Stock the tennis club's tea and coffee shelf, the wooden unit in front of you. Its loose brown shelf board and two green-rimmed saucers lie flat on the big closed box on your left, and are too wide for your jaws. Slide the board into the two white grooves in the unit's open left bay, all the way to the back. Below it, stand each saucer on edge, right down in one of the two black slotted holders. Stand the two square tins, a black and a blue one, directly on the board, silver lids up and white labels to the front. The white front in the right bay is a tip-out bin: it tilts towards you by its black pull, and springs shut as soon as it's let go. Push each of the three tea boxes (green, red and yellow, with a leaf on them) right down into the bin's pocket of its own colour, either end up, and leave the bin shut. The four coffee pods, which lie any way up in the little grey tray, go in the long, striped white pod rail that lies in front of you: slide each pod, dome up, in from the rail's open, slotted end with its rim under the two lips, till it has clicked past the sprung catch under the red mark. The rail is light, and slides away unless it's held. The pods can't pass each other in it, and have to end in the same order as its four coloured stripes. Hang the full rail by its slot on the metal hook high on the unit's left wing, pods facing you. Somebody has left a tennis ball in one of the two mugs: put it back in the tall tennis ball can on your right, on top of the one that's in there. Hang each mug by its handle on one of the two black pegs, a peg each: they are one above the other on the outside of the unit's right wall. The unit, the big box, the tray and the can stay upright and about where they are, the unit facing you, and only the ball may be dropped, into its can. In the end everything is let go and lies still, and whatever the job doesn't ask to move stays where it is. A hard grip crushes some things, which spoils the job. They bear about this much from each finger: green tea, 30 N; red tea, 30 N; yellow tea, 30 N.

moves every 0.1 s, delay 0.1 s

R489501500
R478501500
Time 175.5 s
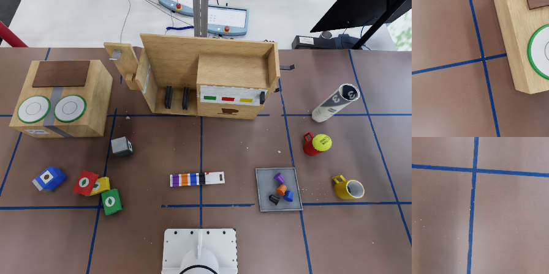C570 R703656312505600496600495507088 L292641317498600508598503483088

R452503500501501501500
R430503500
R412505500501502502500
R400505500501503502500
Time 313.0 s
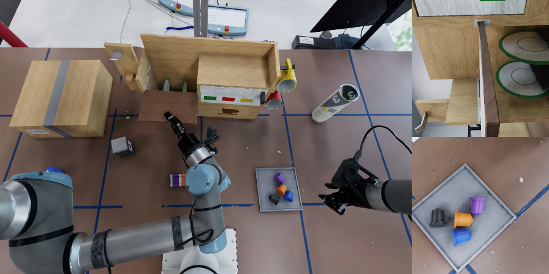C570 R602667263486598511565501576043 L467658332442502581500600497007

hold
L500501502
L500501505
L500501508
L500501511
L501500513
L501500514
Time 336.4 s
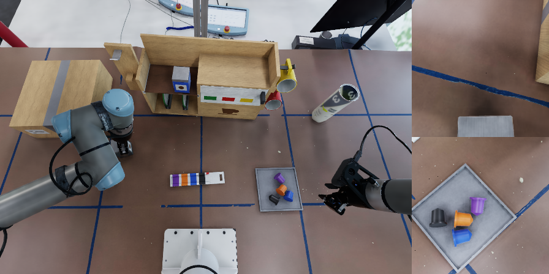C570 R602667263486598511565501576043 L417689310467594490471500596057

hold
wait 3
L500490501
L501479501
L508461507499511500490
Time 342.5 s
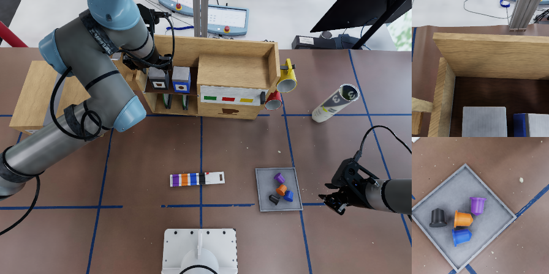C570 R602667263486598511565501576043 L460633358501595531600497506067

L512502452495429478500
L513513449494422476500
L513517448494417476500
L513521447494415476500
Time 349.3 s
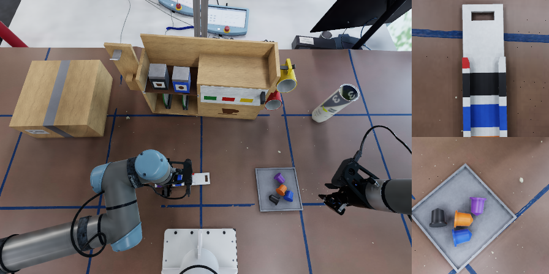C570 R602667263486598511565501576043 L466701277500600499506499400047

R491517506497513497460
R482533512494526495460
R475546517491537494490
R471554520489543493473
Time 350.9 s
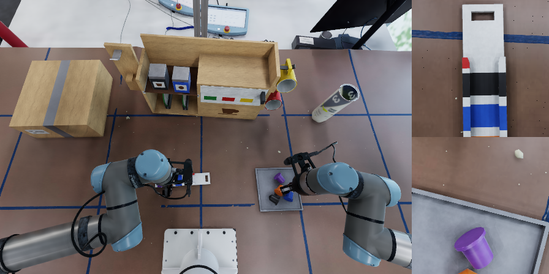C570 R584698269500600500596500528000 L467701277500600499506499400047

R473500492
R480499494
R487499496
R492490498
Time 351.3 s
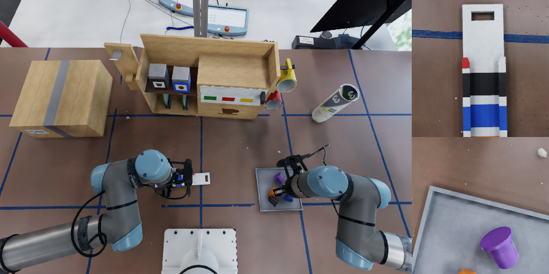C570 R578698267500600500596500528000 L467701277500600499506499400047

R496482499
R501465489500500500540
R506452479500500500540
R511451468500500500540
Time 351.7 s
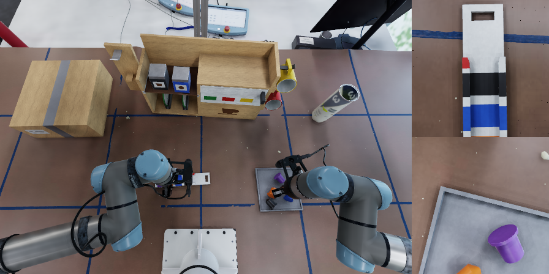C570 R576694266500600500596500528000 L467701277500600499506499400047

R514456460500500500540
R513466463500500500526
R511475468500500500510
R508484478
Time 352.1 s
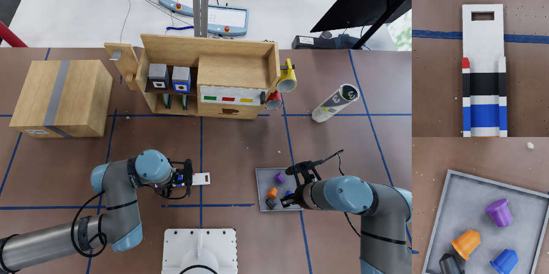C570 R580683256500600500596500528040 L467701277500600499506499400047

R505491487
R503495493
R501498497
R500499498
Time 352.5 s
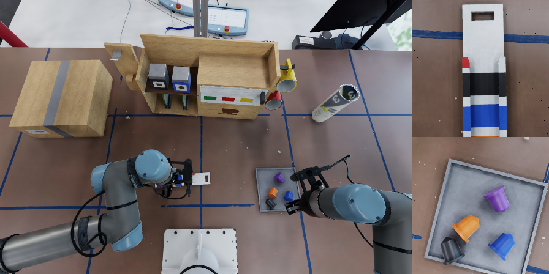C570 R581681253500600500596500528042 L467701277500600499506499400047

hold
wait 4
R504501504505497504500
R507503507511494508500
R512505512520490516500
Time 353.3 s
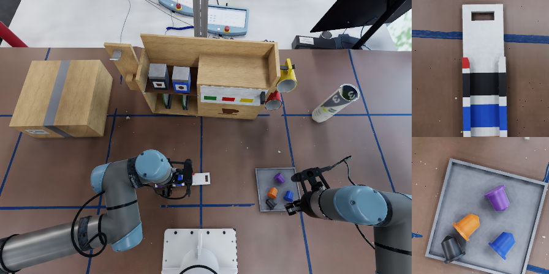C570 R581680253498600502596501529042 L467701277500600499506499400047

R517507516528486522500
R520508519534484526500
R523507520538482529500
R525506521539482530500
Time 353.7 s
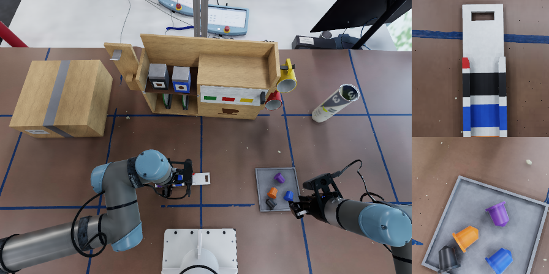C570 R584683257478594524590510542042 L467701277500600499506499400047

R526504521540482531500
R527504520539482531500
R528503520538483530500
R525503517532486525500
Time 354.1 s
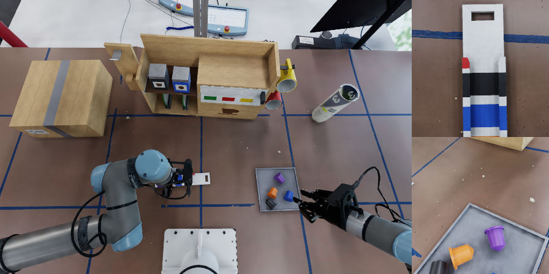C570 R589685262450573546578516560042 L467701277500600499506499400047

R521502514526489520500
R515502509518493513500
R510501505511496508500
R505501503506498504500
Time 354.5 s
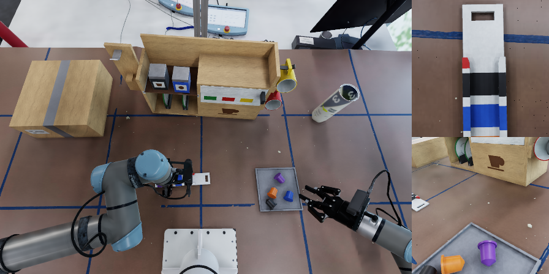C570 R593685265435554554570514570042 L467701277500600499506499400047

R502501501503499502500
hold
hold
hold
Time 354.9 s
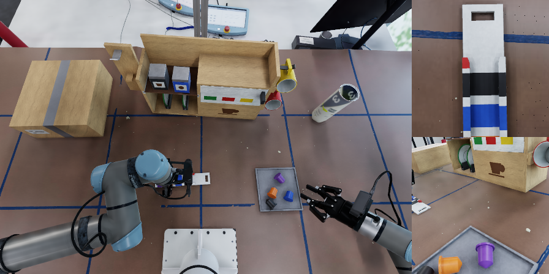C570 R594685265434551555569514571042 L467701277500600499506499400047

hold
hold
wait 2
R493503506
R486506512
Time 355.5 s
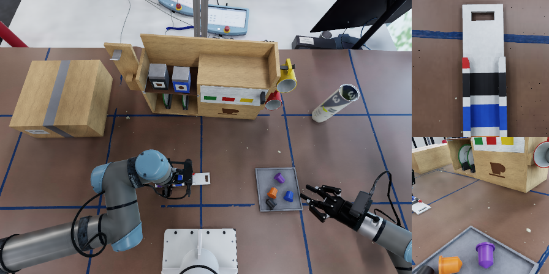C570 R594685265434551555569514571042 L467701277500600499506499400047

R473511523
R463517532
R462519533
R465520531
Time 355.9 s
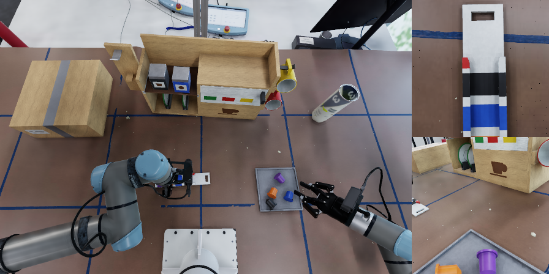C570 R588688270434551555569514571042 L467701277500600499506499400047

R473521524
R481522518
R487521512
R491520509
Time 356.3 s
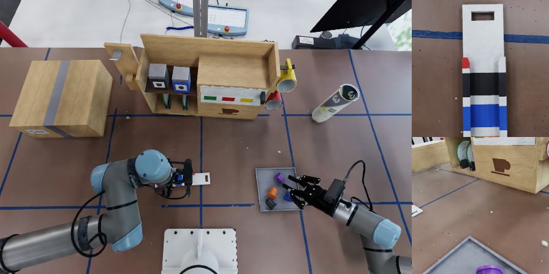C570 R581693276434551555569514571042 L467701277500600499506499400047

R495515505500500500460
R497509503500500500460
R499505502500500500460
R500502501
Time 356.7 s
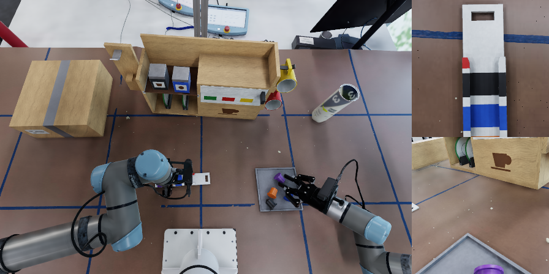C570 R579697277434551555569513571026 L467701277500600499506499400047

R500501501500500500474
R501501501500500500475
R501501500500500500475
R501489500
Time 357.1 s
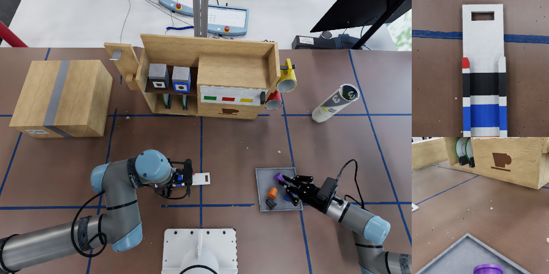C570 R579697277434551555569514571025 L467701277500600499506499400047

R500478500
R489468501491507503490
R478461501482514506490
R464469502472521509490
R455478503465527511490
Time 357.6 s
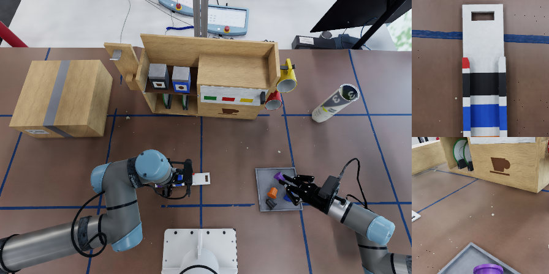C570 R576691277435553555572519567025 L467701277500600499506499400047

R449488503460531512490
R446494503457533513490
R443498503456534513490
R442499502456534514490
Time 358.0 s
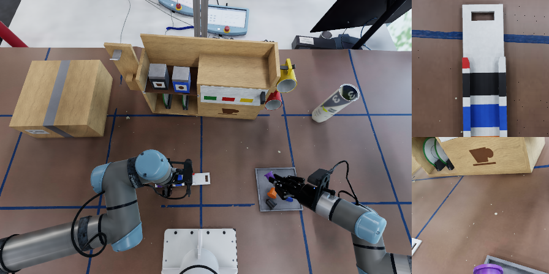C570 R563687278443566549582547533025 L467701277500600499506499400047

R441500502456534514490
R441500502456534514490
R441500502455535513490
R440500502455535513490
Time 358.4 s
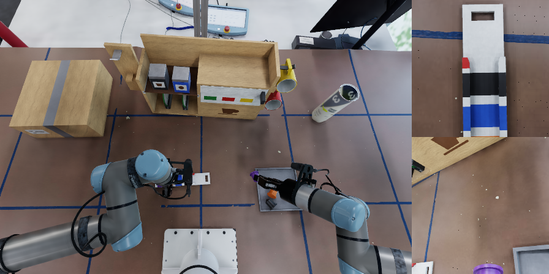C570 R549688278447576538579560489025 L467701277500600499506499400047

R440500502455535513490
R440499502455534514490
R440500502455534514490
R440500502455534514490
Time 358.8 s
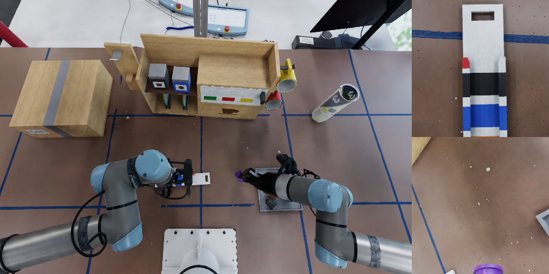C570 R534688278447582523563556446025 L467701277500600499506499400047

R440500502455534513490
R440500503455534513490
R440500503455534513490
R439500503455534513490
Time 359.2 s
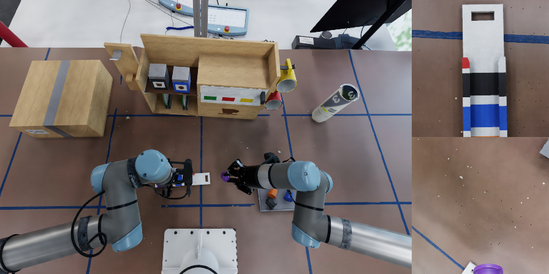C570 R519689279442581508537535414025 L467701277500600499506499400047

R440505502460530512490
R442511502465526510490
R452514501476518507490
R462516500485512504490
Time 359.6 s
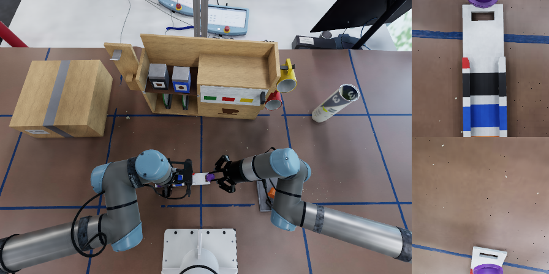C570 R505691279435576497512506401025 L467701277500600499506499400047

R475512500492506503490
R485509499496503501490
R492505498
R496503499
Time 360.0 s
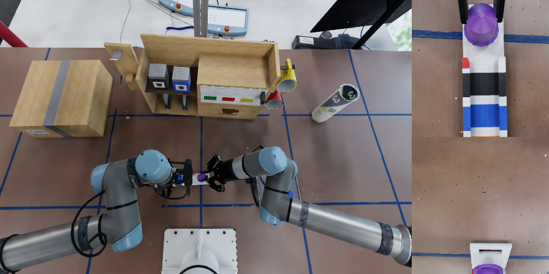C570 R499693279434575496506500400025 L467701277500600499506499400047

R499501499
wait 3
R498504499500500498490
R496509498501500495490
R493509498501500494490
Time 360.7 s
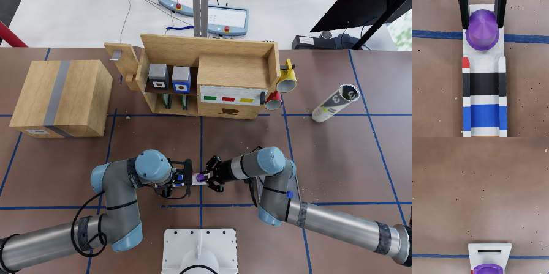C570 R499694279434575495506499400025 L467701277500600499506499400047

R489508499501500494490
R487505499501500496490
R485502499
R483501499
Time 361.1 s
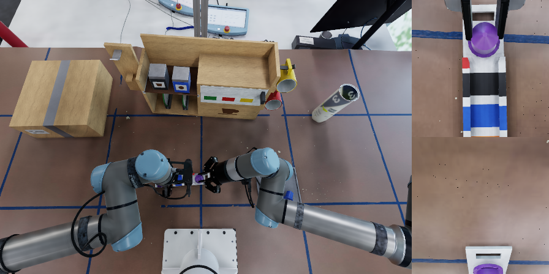C570 R496696278437578496506500400025 L467701277500600499506499400047

R481501500
R478501500
R475501500
R476500499
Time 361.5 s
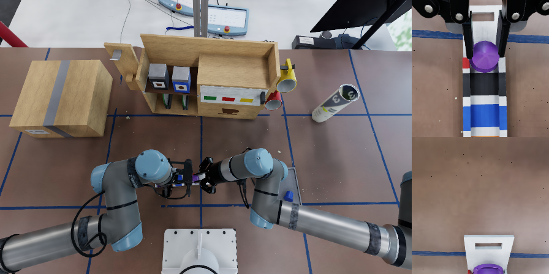C570 R492696278438578496506500400025 L467701277500600499506499400047

R477500499
R482500499500500500518 L502499500
R488499499500500500518 L504498500
R492499500500500500518 L504498500
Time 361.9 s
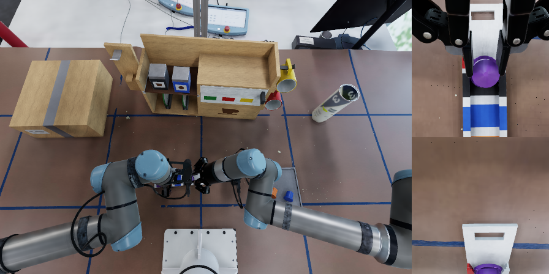C570 R487696278438578496506500400025 L466701277499600499506499400047

R497499500500500500518 L502499500
R499500501500500500511
hold
hold
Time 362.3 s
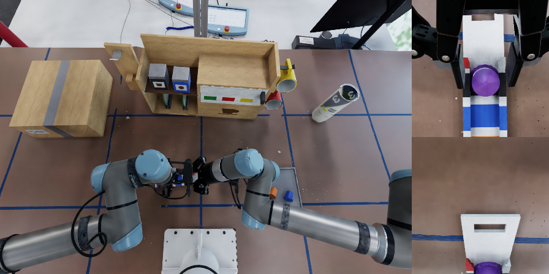C570 R486696278438578496506500400043 L467701277500600499506499400047

R507493501
R514485501
R534470502
R552458503
R569461489499492501500
R580468475499485502500
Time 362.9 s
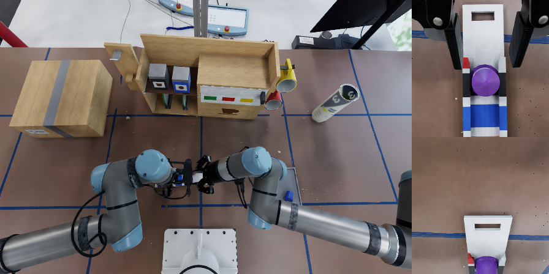C570 R494689278438578496506500400043 L467701277500600499506499400047

R587480463498477504500
R592488456497471505500
R596494457497466506500
R599497460496463507500
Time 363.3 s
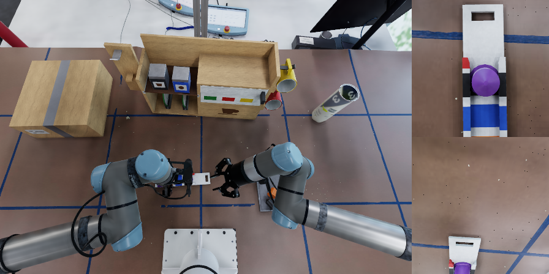C570 R515685269438576482526498403043 L467701277500600499506499400047

R603499467496461507500
R606500473496459508500
R608501484496459508500
R608500493496459508500
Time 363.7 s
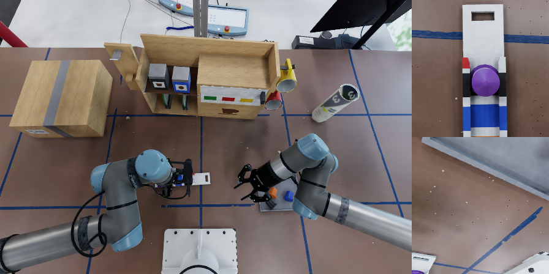C570 R539685261444572459556497418043 L467701277500600499506499400047

R598500503496463507500
R588499511496467507500
R568499513497475505500
R551498512497482504500
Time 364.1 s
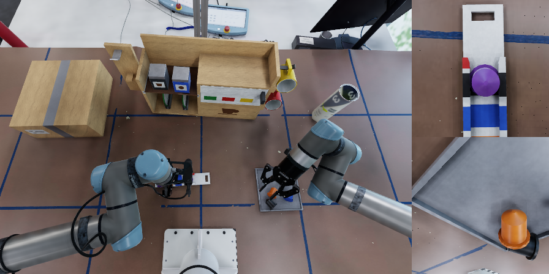C570 R562685262456568441579499439043 L467701277500600499506499400047

R533498509498489503500
R519498505499494502500
R510499503499497501500
R505499501
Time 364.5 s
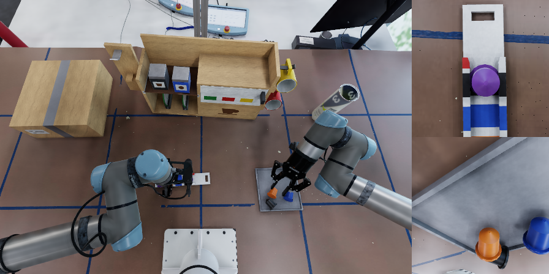C570 R569685264460566436584500446043 L467701277500600499506499400047

R503499501
R502499500
hold
hold
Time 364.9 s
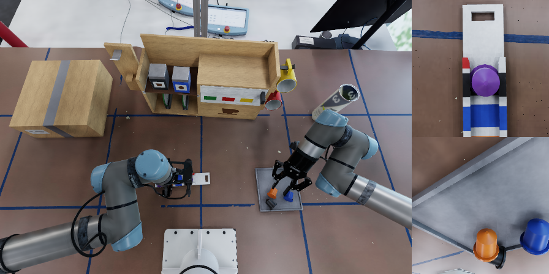C570 R570685265460565436585499447043 L467701277500600499506499400047

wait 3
R501508503
R502516505500501501500
R502525506
R501530506
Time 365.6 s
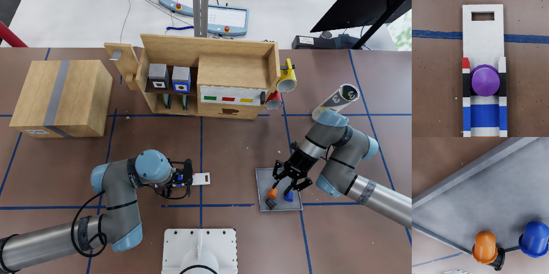C570 R571687265460565436584500446043 L467701277500600499506499400047

R500531502
R498530499
R497526497
R497523496
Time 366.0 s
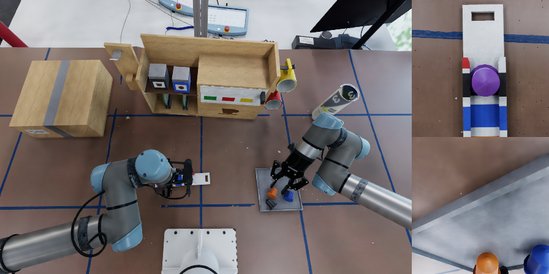C570 R571693266459565436584500446043 L467701277500600499506499400047

R497516497500500500460
R498511498500500500460
R498506499500500500460
R499504499
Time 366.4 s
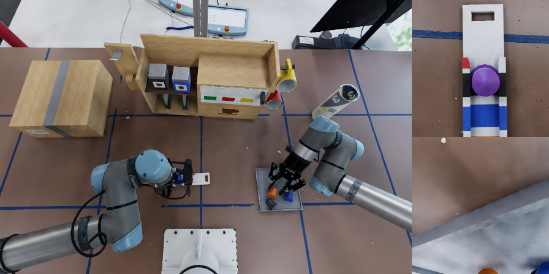C570 R571697265459565436584500446027 L467701277500600499506499400047

R499502499499500500473
R499502499499500500475
R499502499499500500475
R500502499500500500475
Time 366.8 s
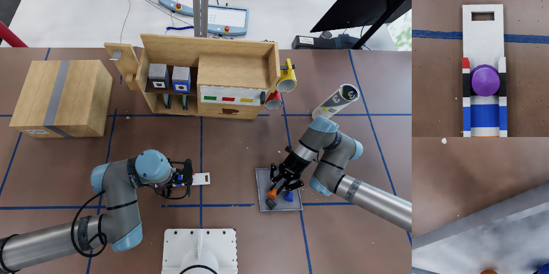C570 R570698265459565436584500446025 L467701277500600499506499400047

hold
hold
hold
hold
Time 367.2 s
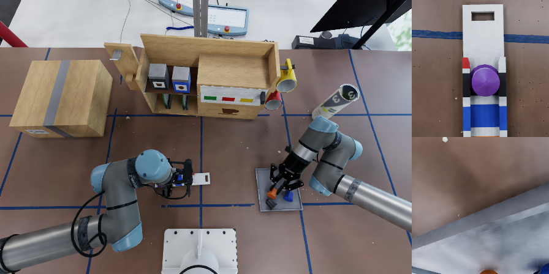C570 R570698265458565436584501446025 L467701277500600499506499400047

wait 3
R500492503
R500483506
R492471512506495503490
R484460517513489507490
R473467516521482512490
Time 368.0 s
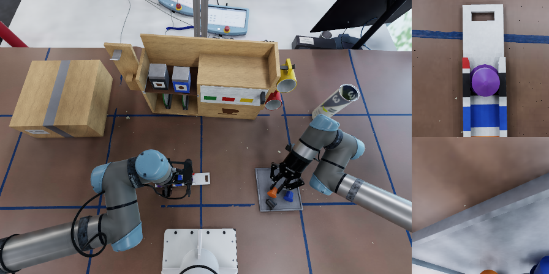C570 R569693267459566437585503448025 L467701277500600499506499400047

R464476514528476516490
R459487512533472519490
R455494509535470520490
R451498509537469521490
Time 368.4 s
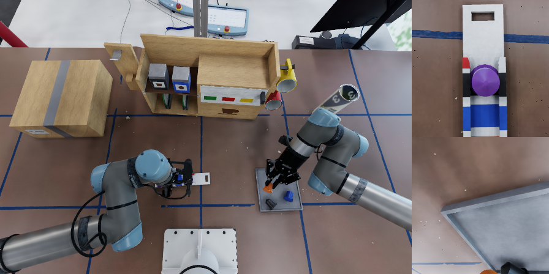C570 R561688270461574446592525469025 L467701277500600499506499400047

R450499508537468522490
R449500508538468522490
R449500508538467522490
R448500508538467522490
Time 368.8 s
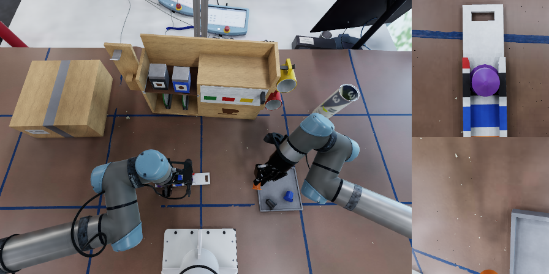C570 R549688272460582460589546504025 L467701277500600499506499400047

R448500508538467522490
R448500508538467522490
R448499508538468522490
R448499507538468522490
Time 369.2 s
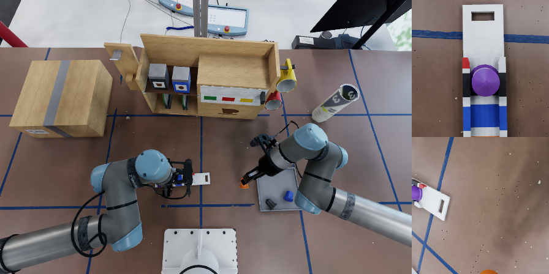C570 R537689274453585474573553543025 L467701277500600499506499400047

R448499507538468522490
R449500507538468522490
R449500507538468522490
R449500507538468522490
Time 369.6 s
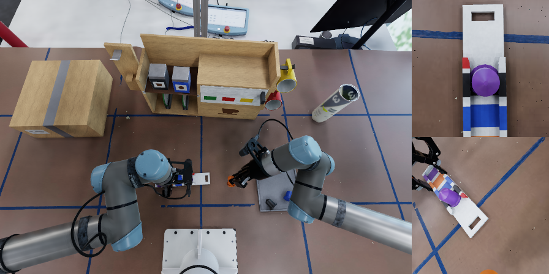C570 R525689276443581487547546576025 L467701277500600499506499400047

R448500507538468522490
R448500507538468522490
R448500506538467522490
R449506505533472519490
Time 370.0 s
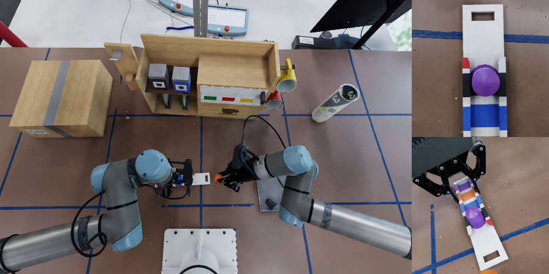C570 R513689278431572494517524596025 L467701277500600499506499400047

R450512504528476516490
R458515502520483511490
R466516500512489507490
R477512499507494504490
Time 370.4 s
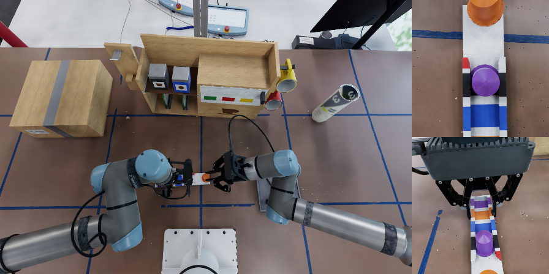C570 R503691279424565495498505600025 L467701277500600499506499400047

R486508499503497502490
R492505499
R496503500
R498501500
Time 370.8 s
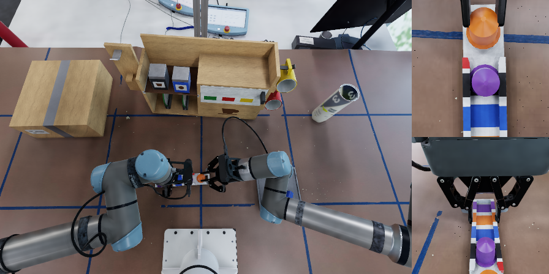C570 R498693279422563495494501600025 L467701277500600499506499400047

R498501500
R499500499
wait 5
R498504500
R497508500
R493508500
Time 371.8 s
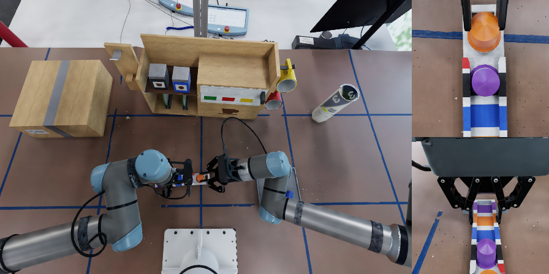C570 R498694279422563495494501600025 L467701277500600499506499400047

R490507500
R488505500
R486503499
R483502499
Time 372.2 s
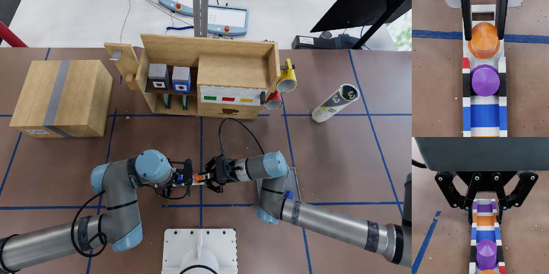C570 R496695279422563495494501600025 L467701277500600499506499400047

R480501499
R478501499
R476500499
R476500499
